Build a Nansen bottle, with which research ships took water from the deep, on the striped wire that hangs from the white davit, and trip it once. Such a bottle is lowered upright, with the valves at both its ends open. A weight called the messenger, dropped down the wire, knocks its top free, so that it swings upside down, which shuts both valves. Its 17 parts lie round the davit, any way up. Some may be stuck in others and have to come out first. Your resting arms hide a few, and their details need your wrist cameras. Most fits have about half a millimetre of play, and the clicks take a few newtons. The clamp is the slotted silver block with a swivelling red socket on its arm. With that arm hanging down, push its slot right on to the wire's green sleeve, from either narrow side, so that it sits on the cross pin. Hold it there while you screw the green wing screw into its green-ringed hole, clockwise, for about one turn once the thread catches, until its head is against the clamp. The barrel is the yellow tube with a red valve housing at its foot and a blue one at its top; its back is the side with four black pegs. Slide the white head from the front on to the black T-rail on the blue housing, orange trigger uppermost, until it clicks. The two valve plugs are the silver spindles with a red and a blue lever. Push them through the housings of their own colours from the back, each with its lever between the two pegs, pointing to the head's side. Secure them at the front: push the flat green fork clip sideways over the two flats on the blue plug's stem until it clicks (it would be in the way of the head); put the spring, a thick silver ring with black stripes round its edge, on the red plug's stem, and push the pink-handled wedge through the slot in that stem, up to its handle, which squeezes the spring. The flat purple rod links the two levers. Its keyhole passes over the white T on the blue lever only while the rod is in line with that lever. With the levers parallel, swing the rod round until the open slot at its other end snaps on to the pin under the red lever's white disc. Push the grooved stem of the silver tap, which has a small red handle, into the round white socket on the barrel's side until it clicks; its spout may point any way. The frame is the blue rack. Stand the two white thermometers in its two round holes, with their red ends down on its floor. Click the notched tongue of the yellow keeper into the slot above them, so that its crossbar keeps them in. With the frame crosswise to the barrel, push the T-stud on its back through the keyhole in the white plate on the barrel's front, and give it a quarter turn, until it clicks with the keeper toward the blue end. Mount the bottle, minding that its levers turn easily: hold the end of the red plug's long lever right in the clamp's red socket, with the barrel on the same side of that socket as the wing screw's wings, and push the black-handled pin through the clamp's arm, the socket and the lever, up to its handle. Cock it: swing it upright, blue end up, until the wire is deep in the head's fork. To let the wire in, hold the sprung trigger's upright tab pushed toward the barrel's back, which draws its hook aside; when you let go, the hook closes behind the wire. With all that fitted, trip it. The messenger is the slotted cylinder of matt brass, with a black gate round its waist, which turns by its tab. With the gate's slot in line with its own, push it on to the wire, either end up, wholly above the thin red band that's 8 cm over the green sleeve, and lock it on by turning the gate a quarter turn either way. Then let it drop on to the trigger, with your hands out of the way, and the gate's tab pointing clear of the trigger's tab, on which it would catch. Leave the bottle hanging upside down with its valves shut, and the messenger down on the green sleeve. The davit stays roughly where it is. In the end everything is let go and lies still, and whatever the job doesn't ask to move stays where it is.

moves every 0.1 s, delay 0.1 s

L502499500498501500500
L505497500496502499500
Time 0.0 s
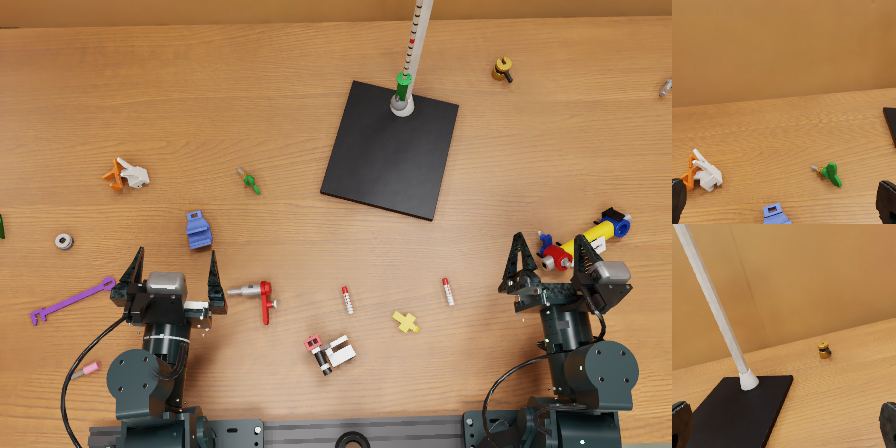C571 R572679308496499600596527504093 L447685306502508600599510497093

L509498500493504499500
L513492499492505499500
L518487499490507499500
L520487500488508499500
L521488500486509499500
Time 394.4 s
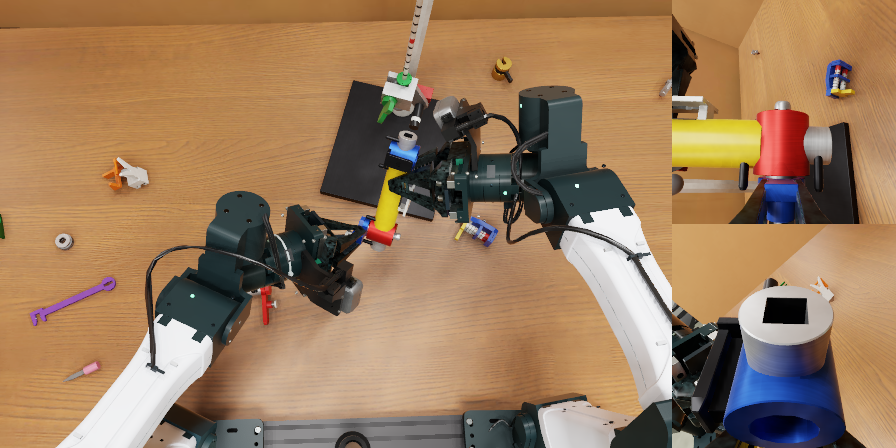C571 R519663322406531514530555578028 L510678310584540537485583446014

R503499504 L499498503500497500490
R503500504 L498498503500497501490
R503500504 L498498502500497501490
R502500504 L499498502500497500490
R502500504 L499498503500497500490
R502500504 L498499502500497500490
R502500504 L498499502500497500490
R502500504 L498499502500497500490
R502500504 L498499503500497500490
R502500504 L498499503500497501490
R502500504 L498499502500497501490
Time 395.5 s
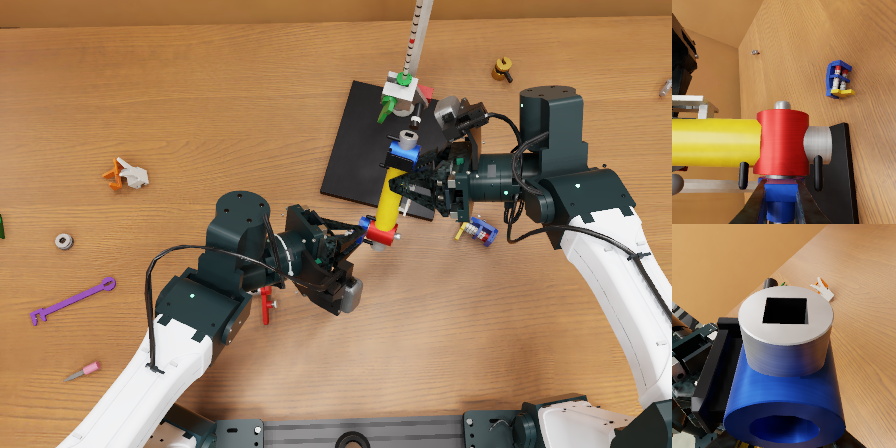C571 R519662322406531514530556577028 L510678310584540537485583446014

R502500503 L499499502
R501500503 L499499502
R501500503 L499499502
R500500502 L499499502
R500500502 L499499501
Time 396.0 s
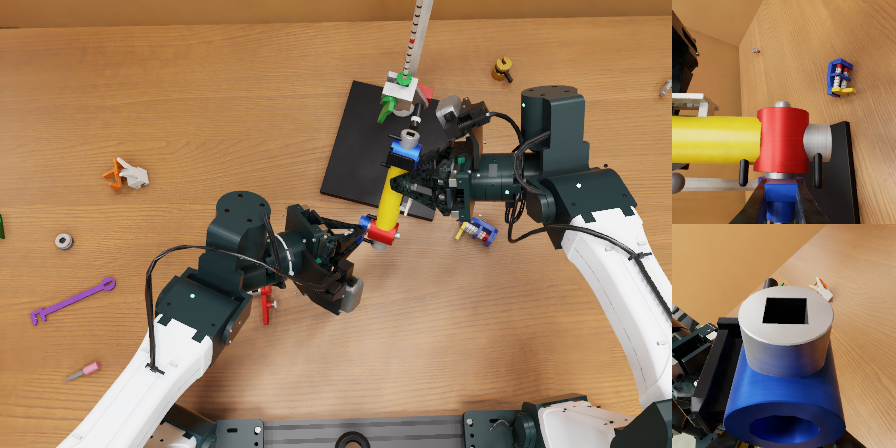C571 R519662323406531515530556577028 L510678310583540538485583447014

R500500502 L499499501
R500500502
R500500502
R500500502
R500500502 L496500503
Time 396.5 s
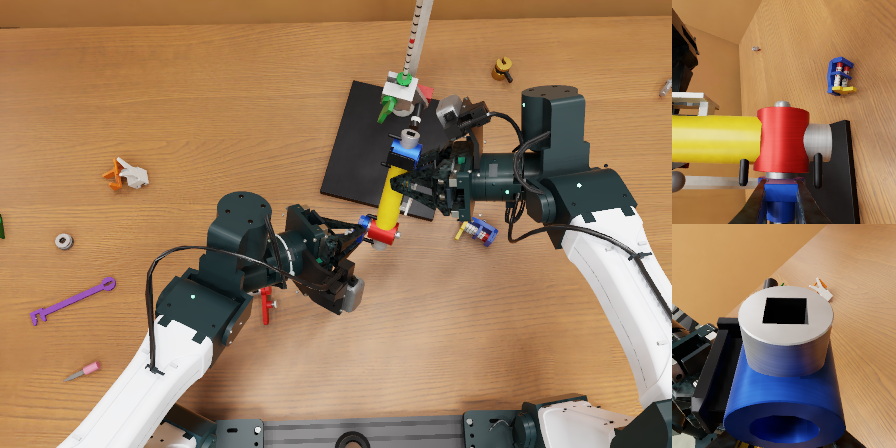C571 R519662323406531515530556577028 L510678310583540539485583446014

R500500502 L494502504
R500500502 L492502505500498500490
R500500502 L492502505
R500500502 L493502505
R500500502 L493503505
R500500502 L493503505
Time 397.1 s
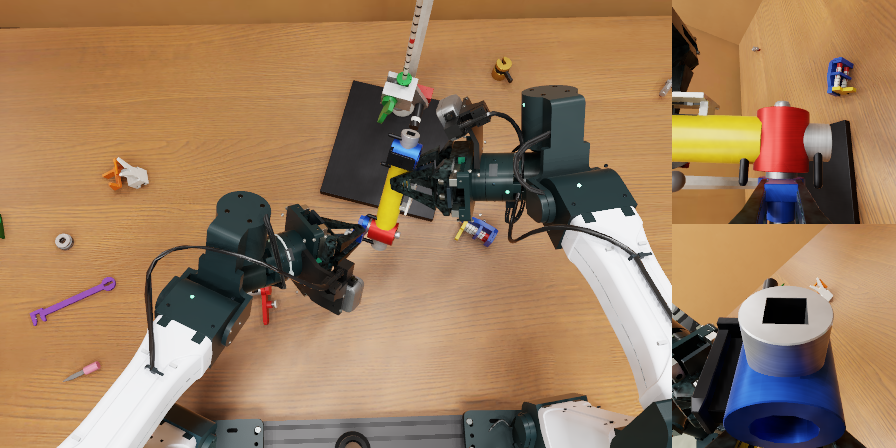C571 R519662323406531515530557577028 L510678310583540539485583446014

R500500502 L493503505
R500500502 L493503505
R500501502 L493503505
R500500502 L493503505
R500500502 L490503506
R500500502 L488504508501497502490
R500501502 L487504509501497502490
R500501502 L488504508501497502490
L491504506
L493504505
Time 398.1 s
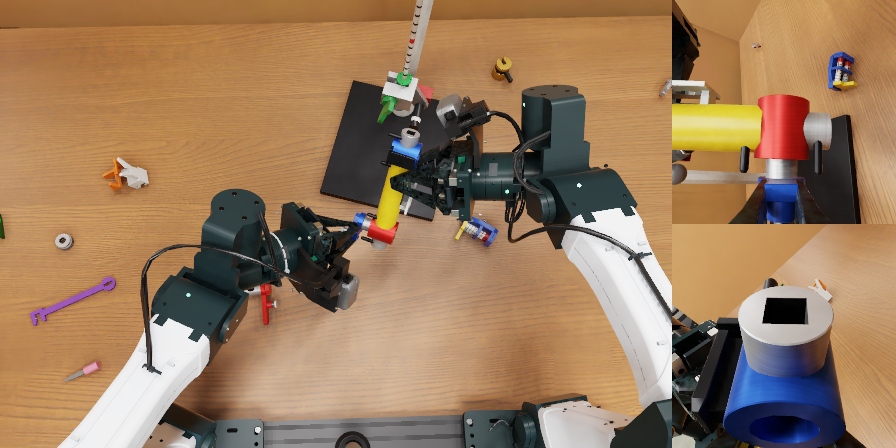C571 R519662323406531515531556577028 L509678311582540540485583446014

L493503505
L494503505
L494503504
L494503504
L494503504
L494503504
L494503504
L495503504
L497503503
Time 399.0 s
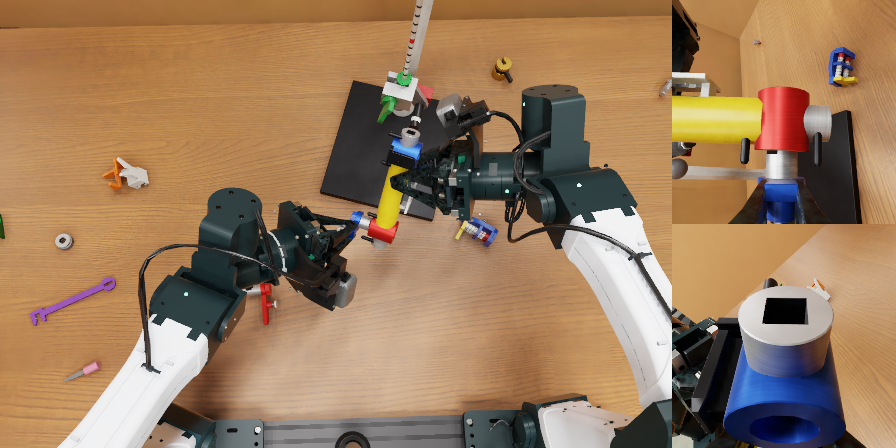C571 R520662323406531516531556577028 L507678312582540541485583447014

L498503501
L499503501
L500503500
L501502499
R499499498 L503502498
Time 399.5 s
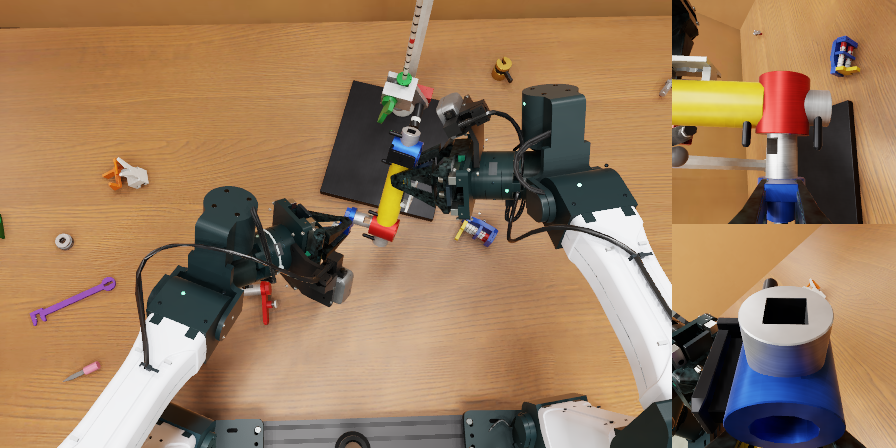C571 R520663324407533517533554577028 L506678313580542544486583446014

R499498497 L504501496
R499498497498498502490 L505501495499503499490
R499498497498498502490 L505501495500503499490
R499498497498498502490 L505500495500503499490
R498498497498498502490 L506500495499504499490
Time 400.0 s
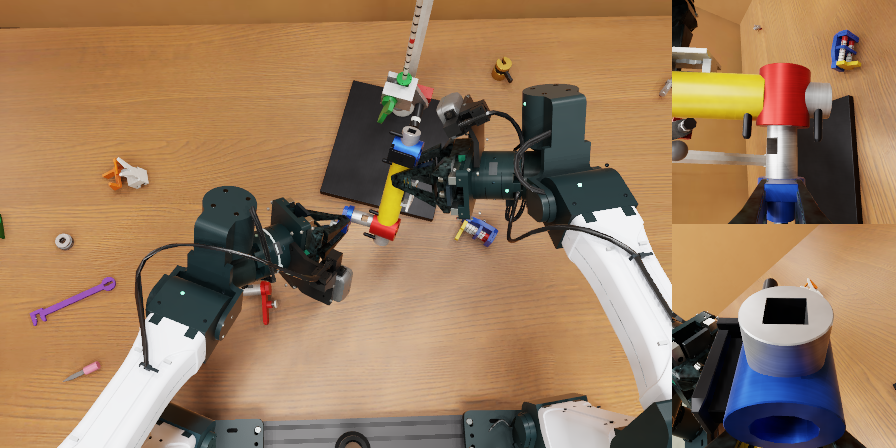C571 R520663324407533517534554577028 L505679314579542544486583446014

R498498497498498502490 L506500494499504499490
R498498497498498502490 L506500494499504498490
R498498497498498502490 L507499494500504498490
R498498497498498502490 L507499494500504498490
R498498497498498502490 L504501495500504499490
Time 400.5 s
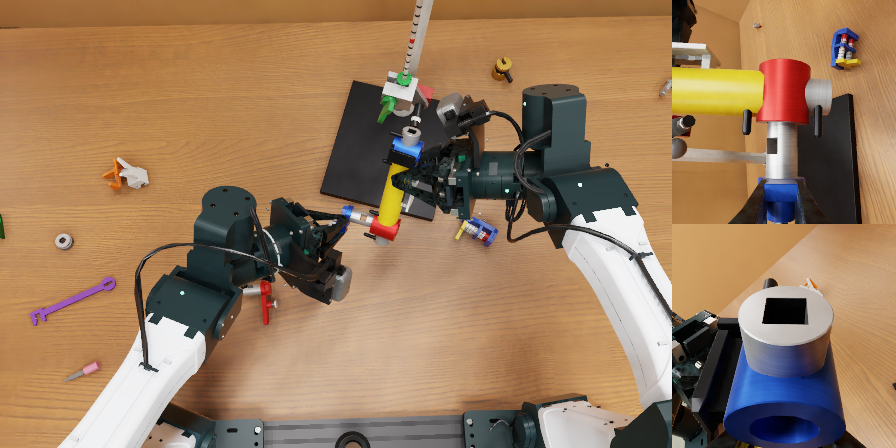C571 R520663324407533517534554577028 L505679314579542545486583446014

R498497497498498503490 L502502496500504499490
R498497497498498503490 L502501496500504499490
R498498497498498503490 L505501494499505499490
R498498497498498503490 L507501493499506498490
R498498497498498503490 L508500493499506498490
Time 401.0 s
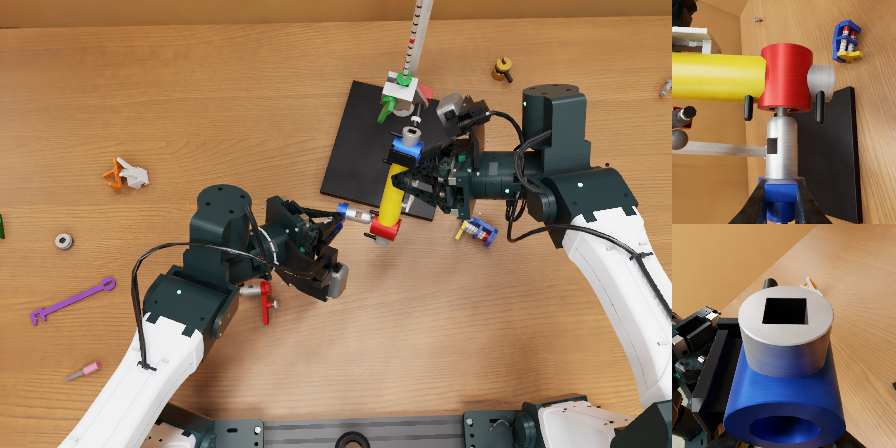C571 R520663324407533517534554577028 L503679315578543546486583446014

R498498497498498503490 L508500492499506498490
R498498497498498503490 L509500492499506498490
R498498497498498502490 L509500492499506498490
R498498497498498502490 L509500492499506498490
R498498497498499502490 L509500492500506498490
R498498497 L509500492499506498490
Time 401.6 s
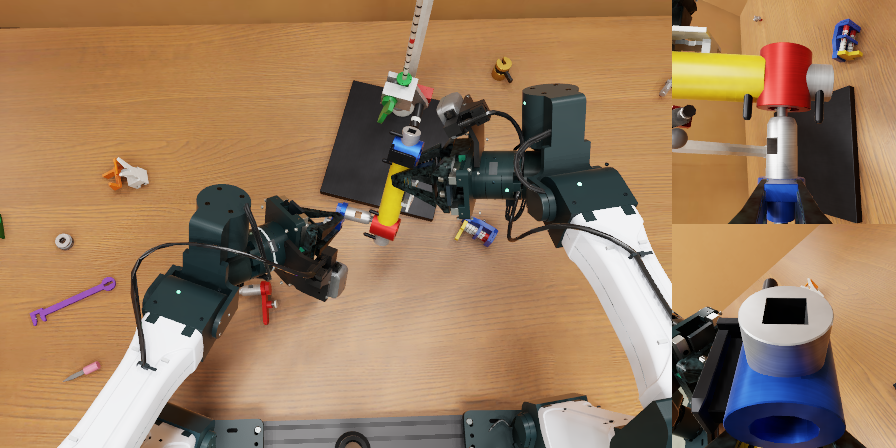C571 R520663324407533517533554577028 L503679315578543546486583446014

R498498497 L508501493499506498490
R499499497 L508500493500505498490
R499499497 L508500493500505499490
R499499497 L507501493499505499490
R499499497 L507501494500505499490
R499499497 L508500494500505498490
R499499497 L508501493499505498490
R499499497 L507501494499505499490
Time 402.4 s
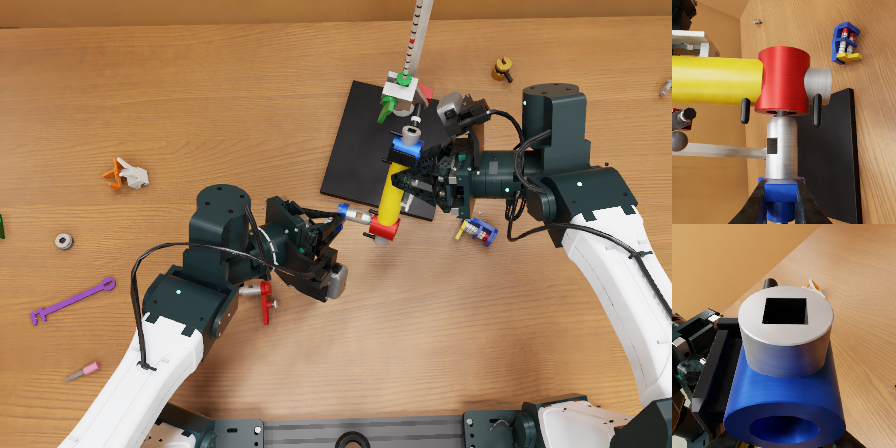C571 R520663324407532517533555577028 L503679314578542545486583446014

R499499497 L507501494499504499490
R499499497 L507501494500504499490
R499499497 L507501494499504499490
R499499497 L507501494499504499490
R499499497 L507501494499504499490
R499499497 L507501494499504499490
R499499498 L507501494499504499490
R500500498 L505501496500503499490
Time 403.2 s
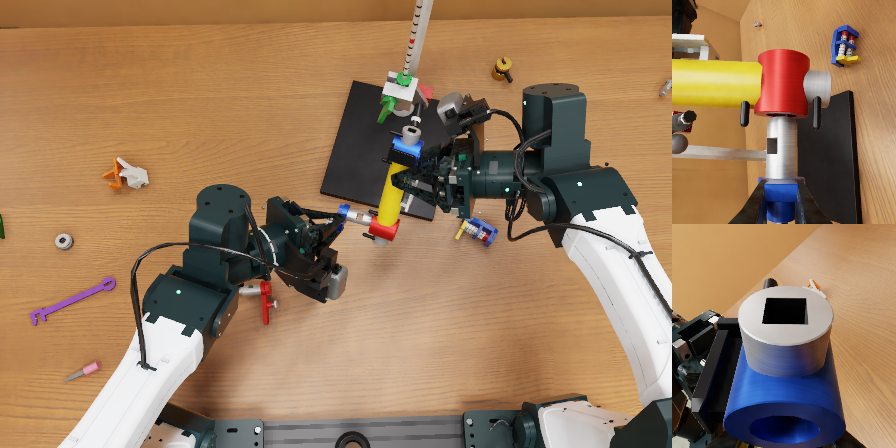C571 R520663324407532516532556577028 L504679314579542544486583446014

R500500498 L504501497
L504502497
L504502497
L501502498
L498502499
L496502500
L494503501
L492503503
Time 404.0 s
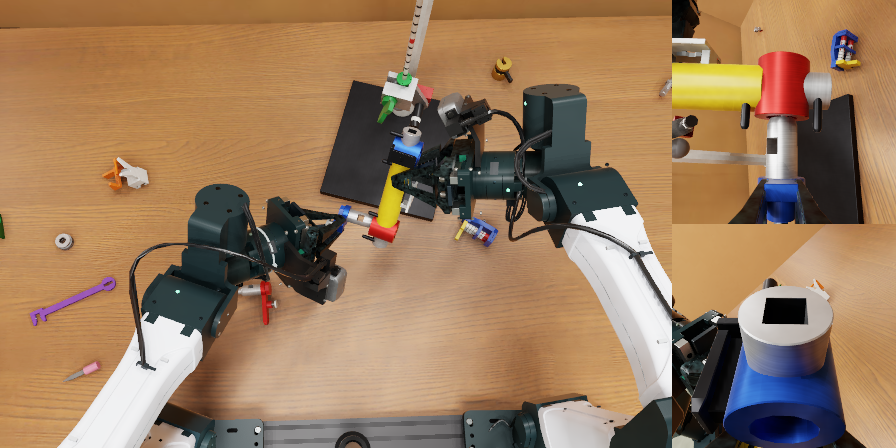C571 R520662323406531515531557576028 L504678314581541543486584447014

L490504504
L490504505
L490503506
L492502504
R501502502 L497499502
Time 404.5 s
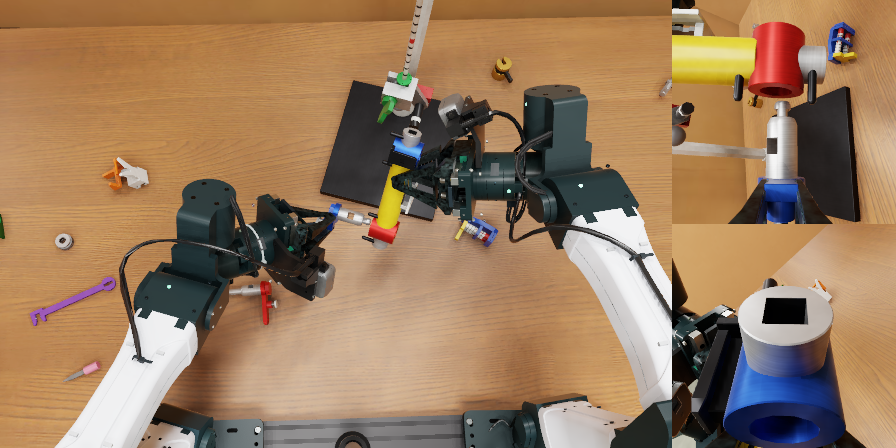C571 R520662323406530515531556577028 L500680315580542543486583446014

R501503503 L500497500
R500503503 L500497500
R501503503 L500497500
R501503503 L500497500
R501503503 L500497500
R501503503 L500497500
R500503503 L500497500
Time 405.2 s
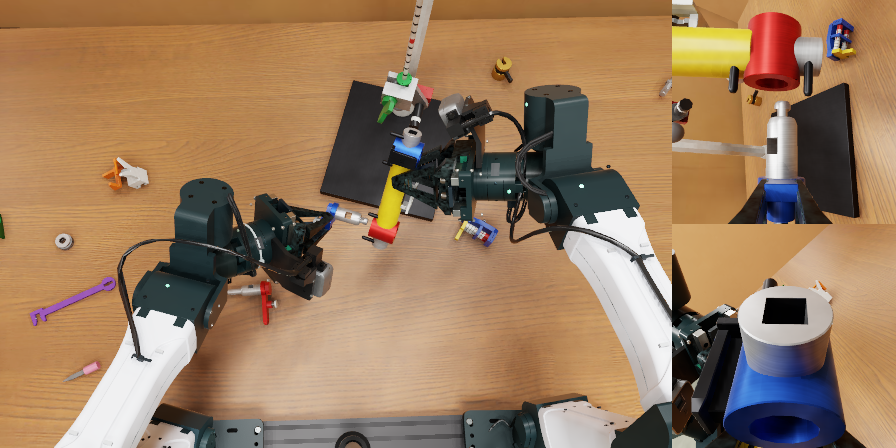C571 R520662323406530515531556577028 L500680315580542543485583446014

R500503503
R501503503
R501503503
R500503503
R500503503
R501503503
R500503503
R500503503
R501503503
R500503503
R500503503
R501503503
R501503503
R500503503
R500503503
R501503503
R504505502502501498490 L498500501
R507506502503501497490 L496500501500501500490
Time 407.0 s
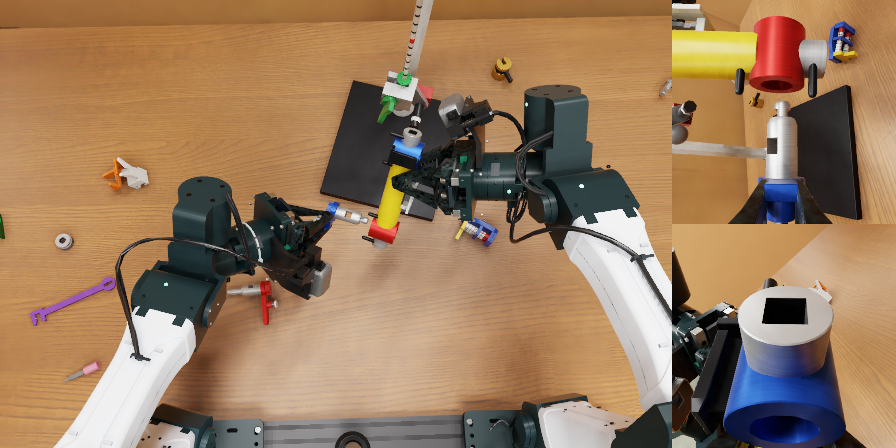C571 R520662323406530515531556577028 L500679315581541542485583446014

R509507499507500495490 L495496502501502500490
R510507497511499494490 L495491503502503500490
R512507494518498492490 L496478503504502498490
R513508491522497491490 L497467504506500497490
R514510490524496490490 L504462502506499497490
